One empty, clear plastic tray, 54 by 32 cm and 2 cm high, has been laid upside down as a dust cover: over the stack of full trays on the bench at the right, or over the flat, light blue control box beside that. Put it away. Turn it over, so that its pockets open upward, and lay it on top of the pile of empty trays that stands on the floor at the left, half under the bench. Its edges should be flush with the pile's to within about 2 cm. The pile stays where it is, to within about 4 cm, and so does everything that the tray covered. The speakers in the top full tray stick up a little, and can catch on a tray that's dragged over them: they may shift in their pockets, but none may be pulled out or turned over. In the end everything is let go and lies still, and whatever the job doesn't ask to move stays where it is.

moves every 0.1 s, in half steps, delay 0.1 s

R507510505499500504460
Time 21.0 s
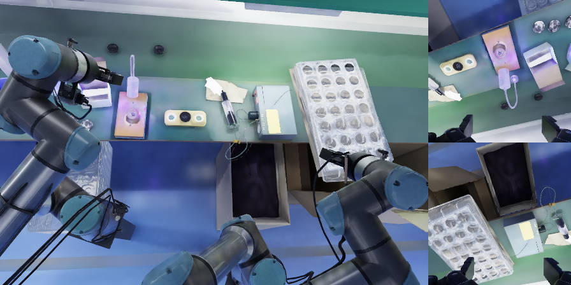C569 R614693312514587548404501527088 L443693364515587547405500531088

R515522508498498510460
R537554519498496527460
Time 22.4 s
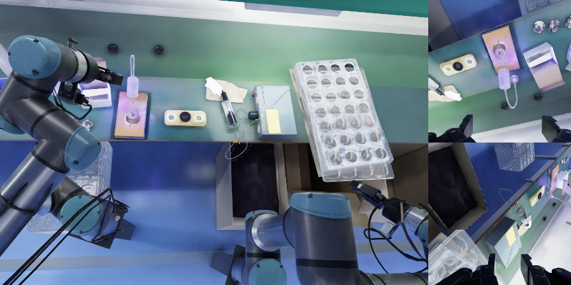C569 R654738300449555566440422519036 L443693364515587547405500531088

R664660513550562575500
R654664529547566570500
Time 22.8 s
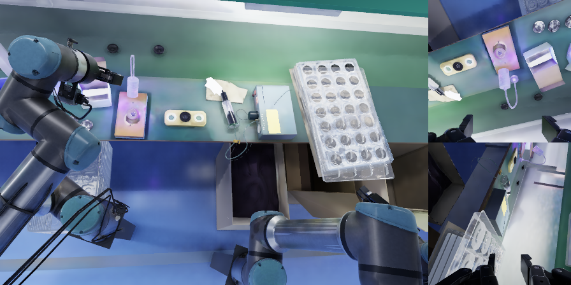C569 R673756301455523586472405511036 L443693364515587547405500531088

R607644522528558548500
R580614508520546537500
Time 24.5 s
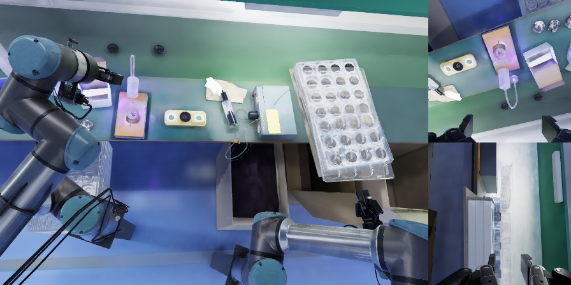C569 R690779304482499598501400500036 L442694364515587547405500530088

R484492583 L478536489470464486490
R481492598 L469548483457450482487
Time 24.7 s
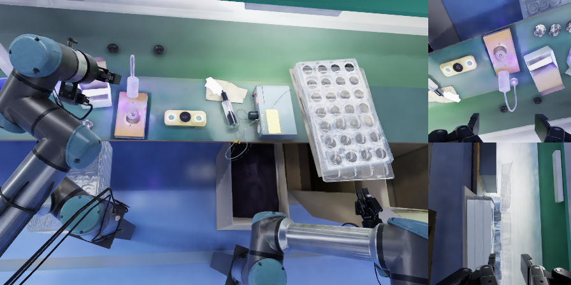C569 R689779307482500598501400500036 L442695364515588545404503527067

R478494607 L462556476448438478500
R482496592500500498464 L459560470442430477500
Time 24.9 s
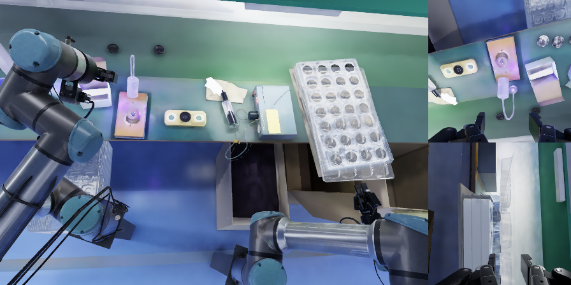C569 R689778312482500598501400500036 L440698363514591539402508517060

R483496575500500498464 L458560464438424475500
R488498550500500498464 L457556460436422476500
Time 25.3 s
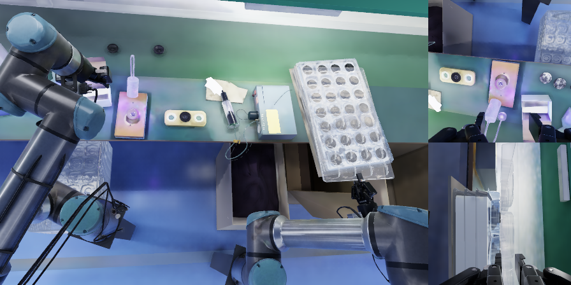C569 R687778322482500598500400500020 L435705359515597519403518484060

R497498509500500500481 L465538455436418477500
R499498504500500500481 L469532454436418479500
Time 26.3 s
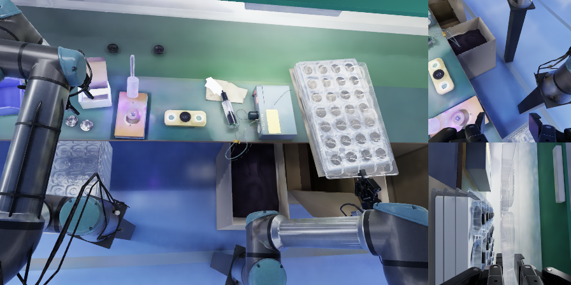C569 R686768323480500598500400500019 L426713346539589475455494411060

R482318476500458510490 L484482476431420484500
R474330478498450516490 L485478480431422484500
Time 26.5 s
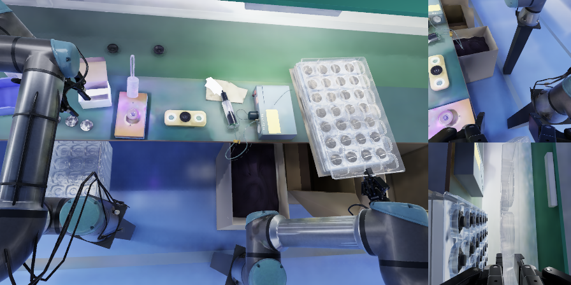C569 R686758322474500597501400500019 L425712344546583469469483406060

R466342479497446521490 L485474484431422484500
R457358484494444525490 L484470490429424483500
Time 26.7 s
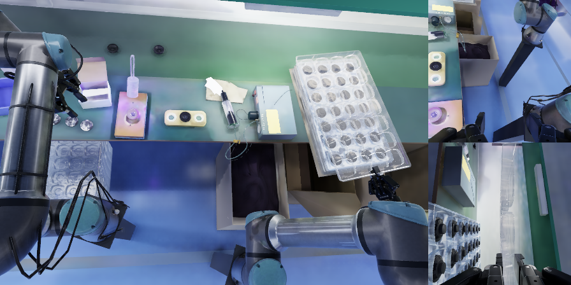C569 R684748321465499594504400501019 L424711342554577466484470406060

R451372487492442529490 L483468495429424483500
R443386495487442534490 L482466501427426483500
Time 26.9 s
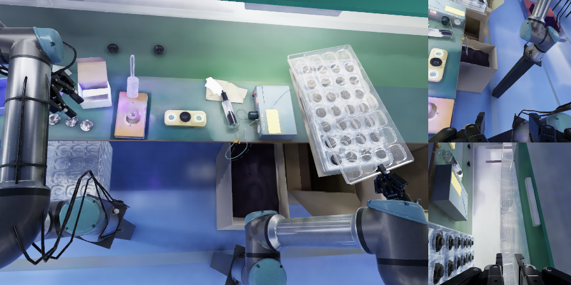C569 R682738320454498589509400502019 L423710341562570465498456410060

R435394500484440539490 L479462505427426483500
R424400508476440544490 L475460510424428481500
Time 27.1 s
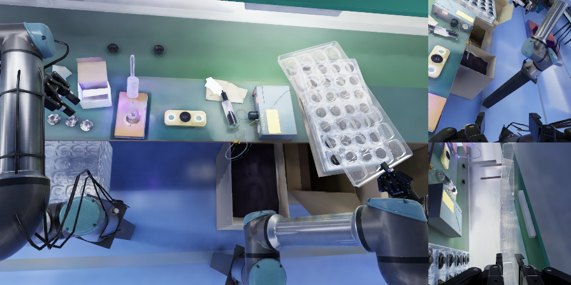C569 R679731320444496583515401506019 L422708341570562465509443418060

R417406515471440549490 L472458514424428479500
R404412521462438554490 L469458519424430479500
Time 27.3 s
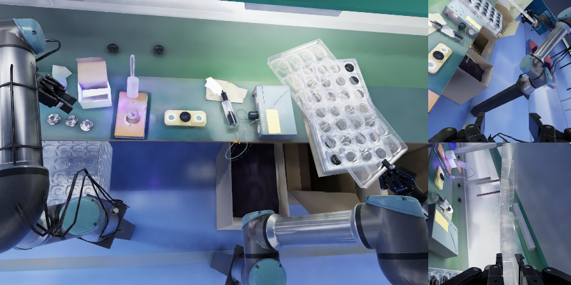C569 R674725320434494575523403513019 L421705342577554467519431430060

R395416526455438560490 L465458524424430477500
R379422531443436563490 L462460526426434477500
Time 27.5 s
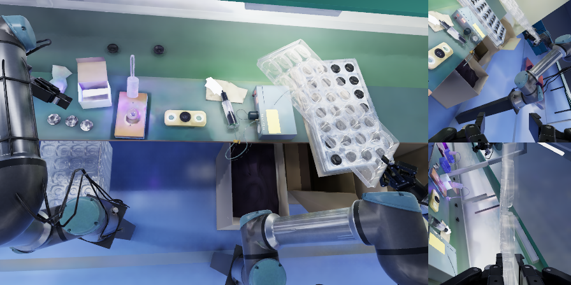C569 R669720321426492567531408523019 L419703342584546471525420446060

R366426535431434567490 L460460528428438477500
R348432538416434572490 L460466528436448479500
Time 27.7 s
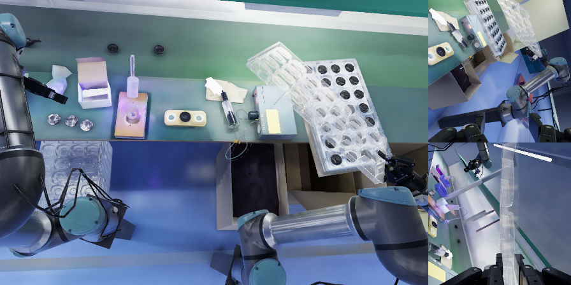C569 R662715323419488558538415537019 L417701344590537477527411463060

R332440538402432574490 L464470526444454480500
R320450538388434572490 L471478521457466484500
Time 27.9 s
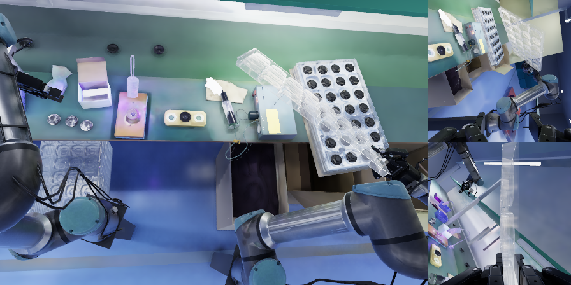C569 R653711326414485548544429555019 L415698345594530483527406479060

R311460535379434569490 L476484516468474489500
R305474532370438564490 L483490511481484493500
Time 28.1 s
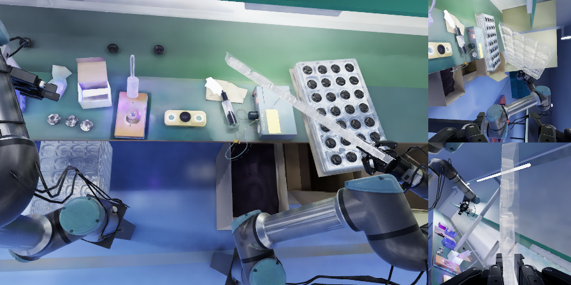C569 R642707328410481540544451575019 L413697347596526488524404490060

R302484528364440561490 L489494508489490496500
R297498525359444556490 L495496505494496499500
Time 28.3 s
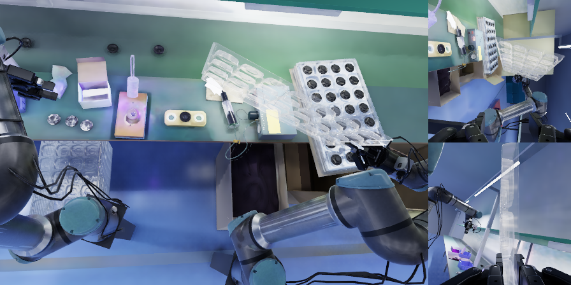C569 R631705330408477533537479590019 L412696347597523490523403496060

R295508521356446550490 L496498503
R290520518355448545490
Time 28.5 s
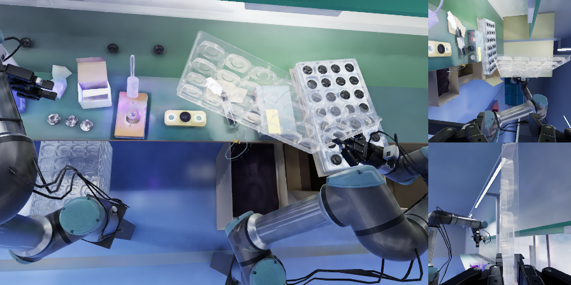C569 R619705332407475528527510596019 L412696348597523491523403498060

R288530516356450540490
R285542513362454535490
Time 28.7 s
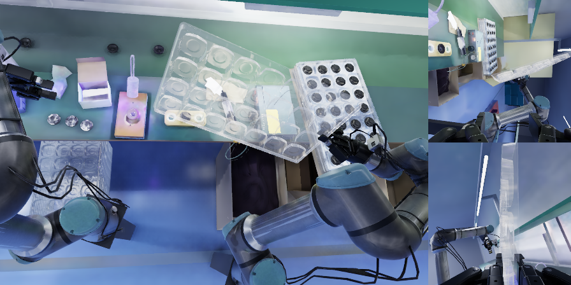C569 R606706334407474526514541590019 L412696348597523491523403498060

R285552511365456531490
R289562508374460525490
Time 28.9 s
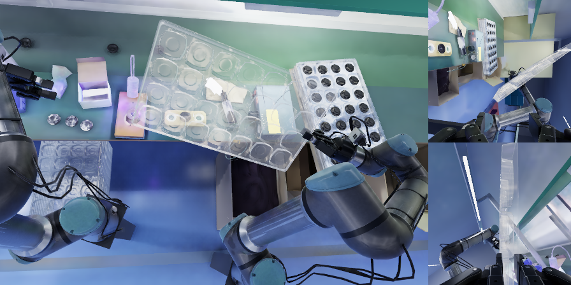C569 R593708335406474524501566575019 L411696348597523491523403498060

R290570506382462522490
R302576504398466518490
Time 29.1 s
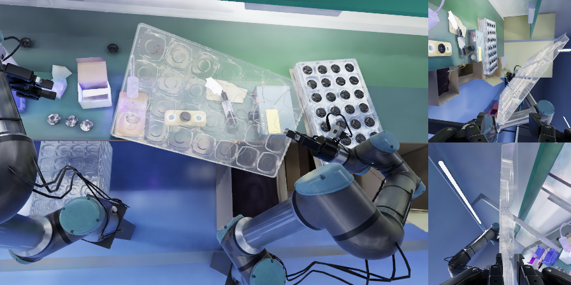C569 R580712336406475522491583555019 L411696348597523491523403498060

R312580503409472516490
R339576503429478511490
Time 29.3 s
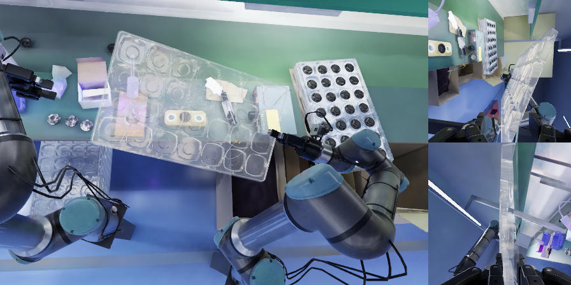C569 R568716336405476521484593534019 L411696348597523491523403498060

R363570501445482509490
R397554500460488506490
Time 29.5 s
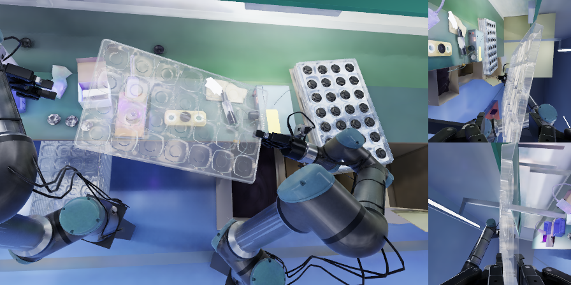C569 R558721336405477520480596517019 L411696348597523491523403498060

R425542499474492504490
R453528499484496502490
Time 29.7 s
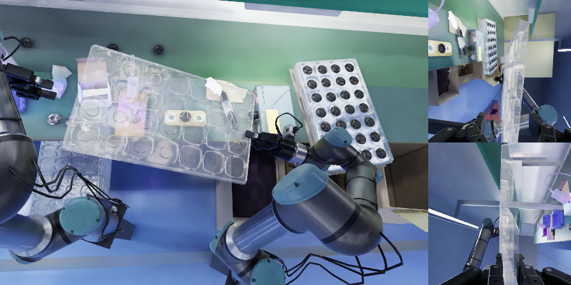C569 R551724336404477519479597508019 L411696348597523491523403498060

R474518500490498502490
R486510500
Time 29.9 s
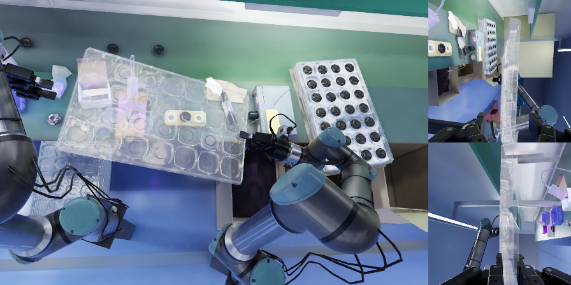C569 R547726336404478519478597504019 L411696348597523491523403498060

R494506501
R498504500
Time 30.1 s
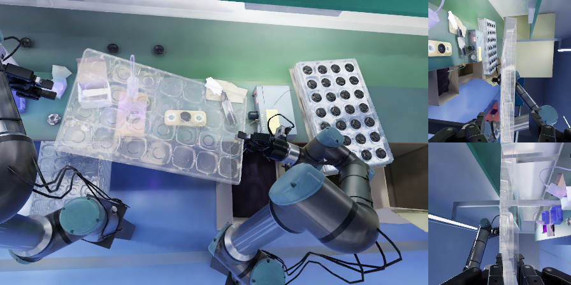C569 R546727336404478519478597502019 L411696348597523491523403498060

hold
hold
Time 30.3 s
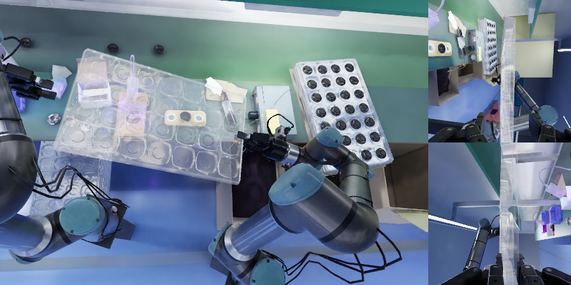C569 R546727336404478519478597502019 L411696348597523491523403498060

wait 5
L514500500
L528502498
L556506495
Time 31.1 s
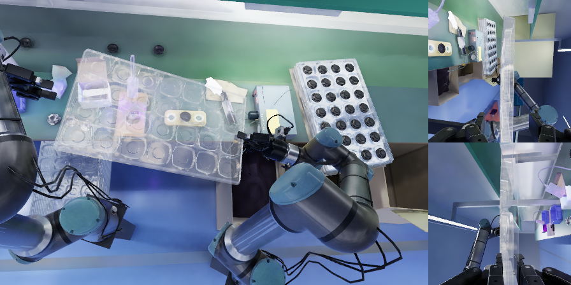C569 R546727336404478519478597502019 L412696348597523491523403498060

L578510494
L592514492
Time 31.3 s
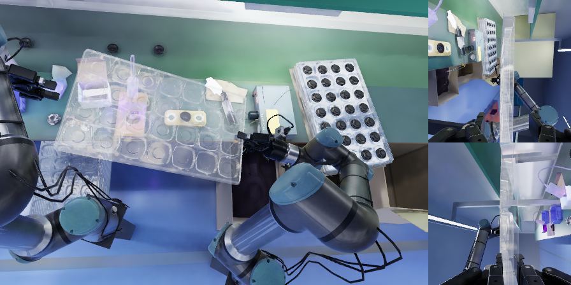C569 R546727336404478519478597502019 L414696348597523491523403498060

L600518491
L586516493500500502460
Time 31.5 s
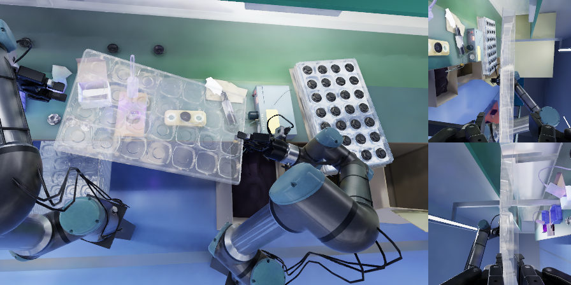C569 R546727336404478519478597502019 L420697347597523491523403498060

L570514493500500502460
L546510495500500502460
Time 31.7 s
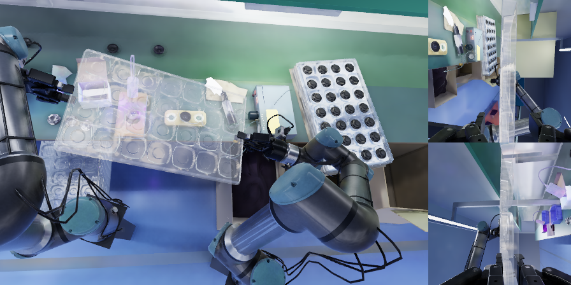C569 R546727336404478519478597502019 L425698347597523491523403498060

L528506498
L514502500500500500460
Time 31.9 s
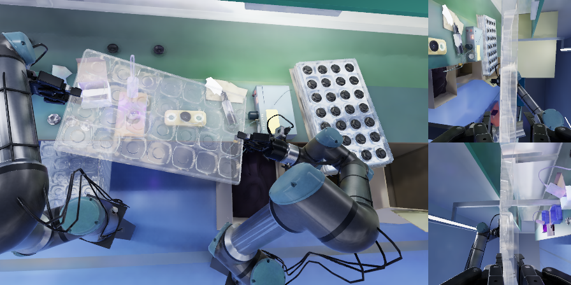C569 R546727336404478519478597502019 L429699346597524491523403498037

L508500501500500500471
R500500500500500500540 L504500499502500500480
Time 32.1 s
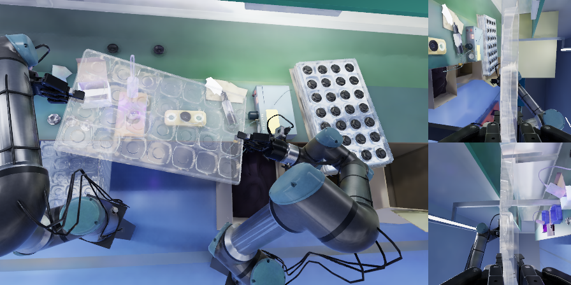C569 R546727336404478519478597502019 L430699346597524491524403498020

R500500500500500500540 L502500500502500500480
R500500500500500500540 L502500500500500500483
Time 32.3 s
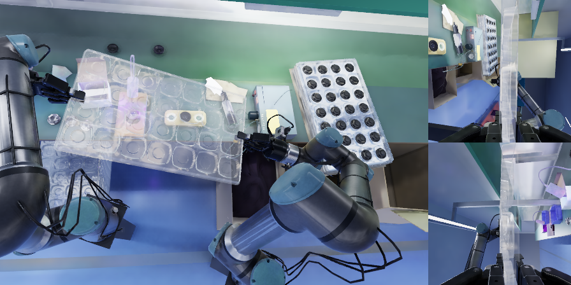C569 R546727336404478519478597502017 L430699346597524491524403498017

R500500500500500500540 L502500500500500500483
R508500497500500500532 L490502498500496498482
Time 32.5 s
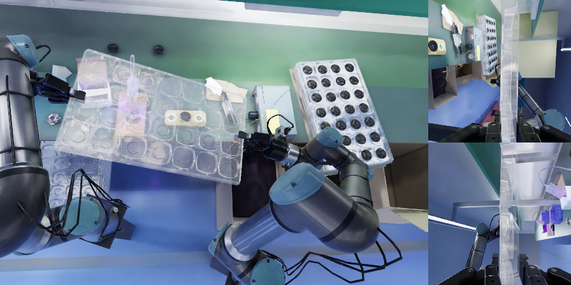C569 R546727336404478519478597502035 L430699346597524491524403498019

R516500496500500500518 L479504495500492498482
R535500493 L447510486499478494482
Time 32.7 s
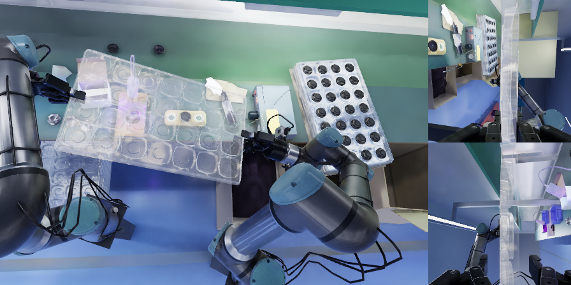C569 R546727336404478519478597502057 L430699346597524491523403498019

R555500490 L420516478501466492490
R569500485 L380526458500448488490
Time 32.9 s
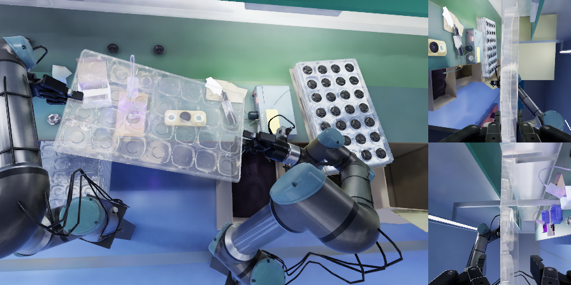C569 R548727336404478519478597502060 L428700346597523495523403499019

R578500484 L349534440502434484490
R569502485 L327540413503424481490
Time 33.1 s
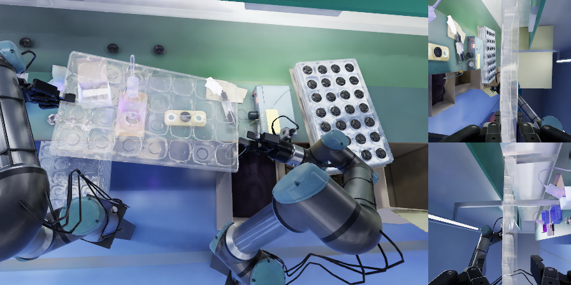C569 R552727335404478519478597502060 L421701344598520504520402501019

R559502489 L316544393505416481490
R541502492 L318548370507412481490
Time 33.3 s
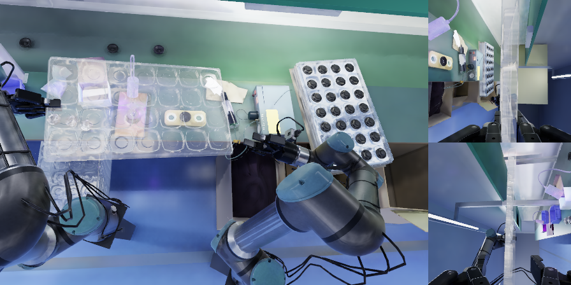C569 R556727334404478519478597502060 L411703339597517519517401503019

R526502496 L324548353507412483490
R514502498 L335548335507414483490
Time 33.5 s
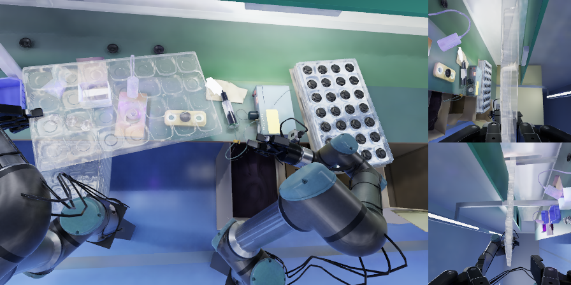C569 R559727334404478519478597502060 L400706332592513537512401504019

R508502499 L345548323510416484490
R504502499 L360550311510420486490
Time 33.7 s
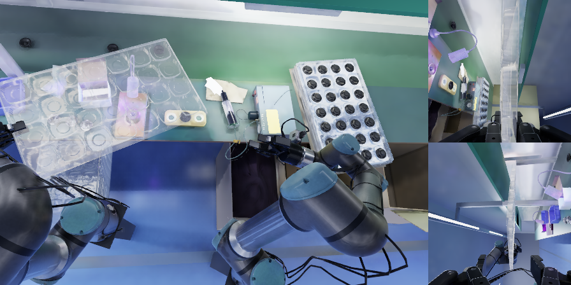C569 R560727333404478519478597502060 L389709323584509553508400505019

L372550301510422488490
L385550293511426490490
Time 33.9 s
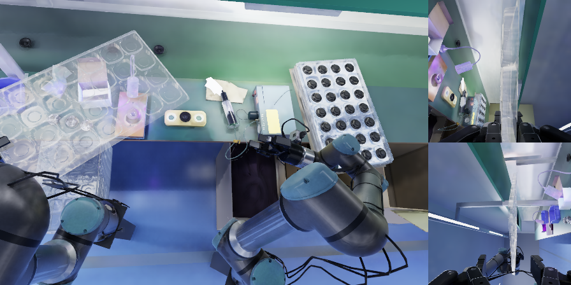C569 R560727333404478519478597502060 L380712312574506567504400504019

L395550288511428492490
L406552282509432493490
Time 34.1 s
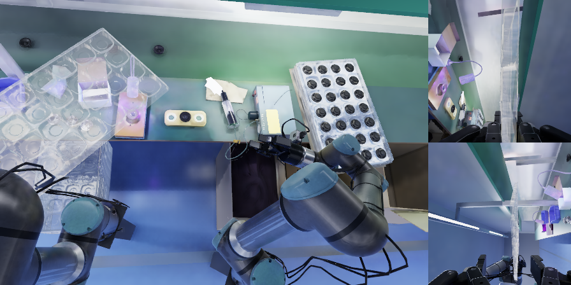C569 R560727333404478519478597502060 L373715300563503578502400502019

L411552277509434495490
L421556273508438497490
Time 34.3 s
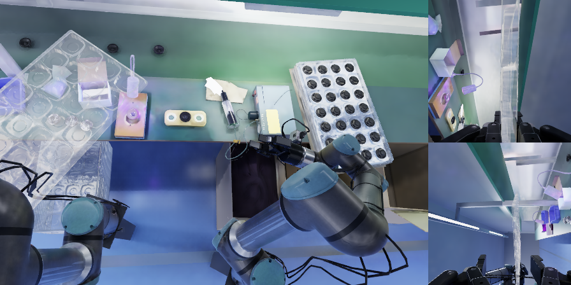C569 R560727333404478519478597502060 L367718288551500586500400500019

L427558273508442497490
L434562271506446499490
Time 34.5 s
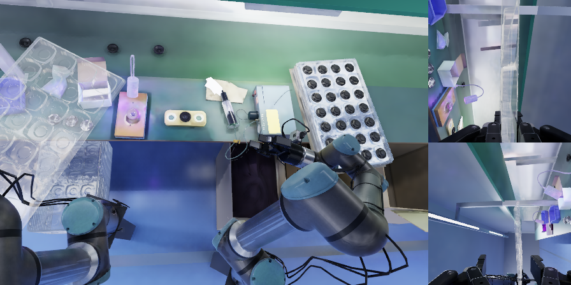C569 R560727333404478519478597502060 L361721274539498592499400498019

L440566270504448499490
L444574270502452500490
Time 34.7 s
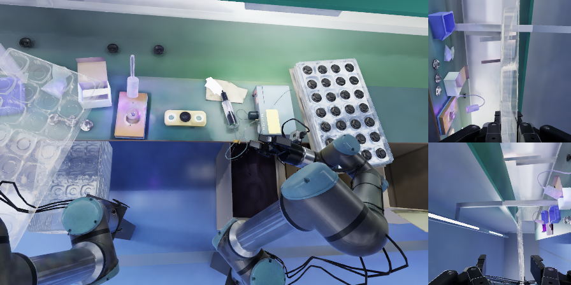C569 R560727333404478519478597502060 L357725261528497596499400497019

L449580271500454500490
L451592275498460500490
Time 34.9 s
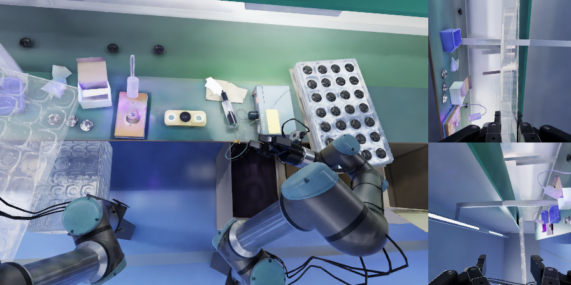C569 R560727333404478519478597502060 L353729247518496598499400496019

L454602278496464501490
L460622290492470501490
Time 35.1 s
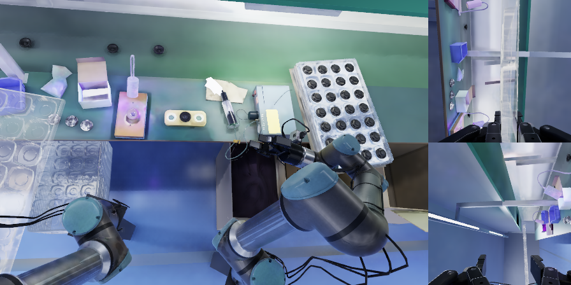C569 R560727333404478519478597502060 L350734234509497600500400497019

L463638299490474500490
L470662320486482500490
